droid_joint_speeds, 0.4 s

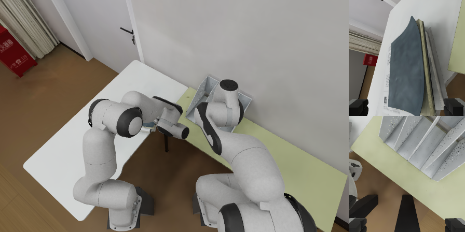R joints -1 -38 0 -158 1 120 45, 331 -253 382, -1 2 -100, -1 -100 -2, 78. L joints -11 35 -25 -130 92 112 -40, 464 69 115, 55 61 -57, -15 -60 -79, 78. Camera -109 -48 1244, 48 0 -88, -3 -100 -2

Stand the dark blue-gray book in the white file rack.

[0.00, 0.00, 0.00, 0.00, 0.00, 0.00, 0.00, 0.00, 0.00, 0.00, 0.00, -0.01, 0.00, 0.00, -0.01, 0.00]
